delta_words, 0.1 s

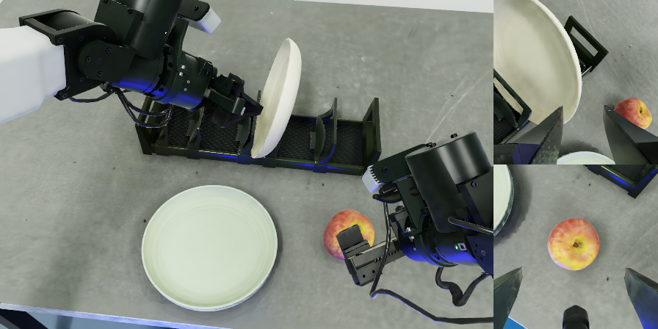R 167 499 251, -20 87 45, 91 0 41, 88. L 0 424 401, 73 64 26, 56 -34 -75, 33. Camera 623, 0 81 58, 100 0 0

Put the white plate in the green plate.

R right 0 tipaway 0 open 1 L right 12 up 6 away 18 tipnear 5 ccw 5 tipright 5 open 1
